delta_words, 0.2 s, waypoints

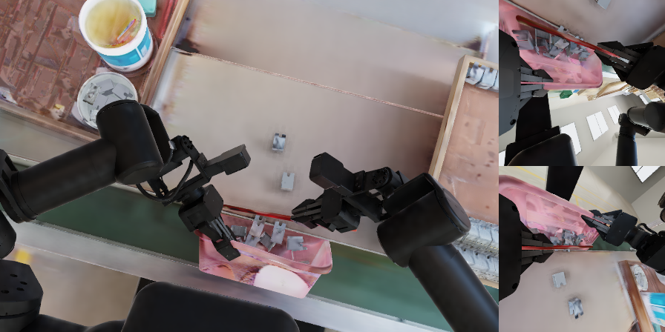R 98 1044 73, -68 72 -15, 20 37 91, 6. L -33 1009 10, 53 37 -76, -14 -85 -51, 3. Camera 1111, 0 99 16, 100 0 0

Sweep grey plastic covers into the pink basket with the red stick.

R away 30 tipaway 3 tipright 1 close 6 L left 16 away 4 close 3
